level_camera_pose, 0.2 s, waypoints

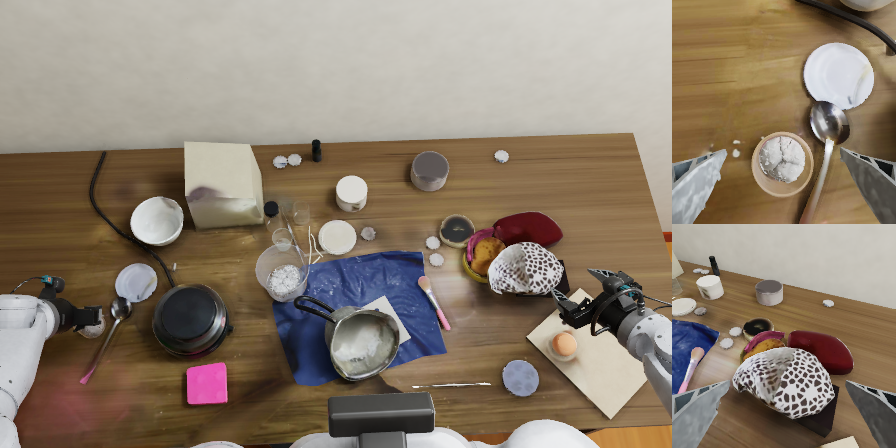R 440 1084 404, -33 58 74, 91 -2 42, 82. L -521 1205 380, 2 92 39, 100 -1 -4, 82. Camera 1291, 0 90 44, 100 0 0
R610771351467558574591498542082 L370801345502592539600499496082

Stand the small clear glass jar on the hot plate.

L369807344502593537600500495083
